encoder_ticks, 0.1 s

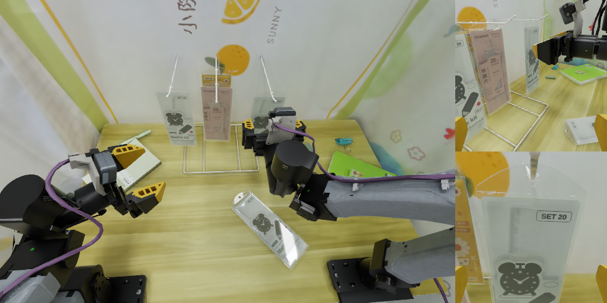R joints 55 91 40 48 57 0, 338 -93 225, 100 -4 -3, -4 -100 5, 93. L joints 0 35 11 24 58 0, 214 190 232, 53 -85 0, -85 -53 0, 92. Camera -13 54 620, 56 -7 -83, -7 -100 3
2671,3087,2501,2597,2698,2047,93,2052,2450,2174,2325,2713,2048,92

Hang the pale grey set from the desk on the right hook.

2712,2999,2444,2518,2686,2082,93,2052,2450,2174,2325,2713,2048,93
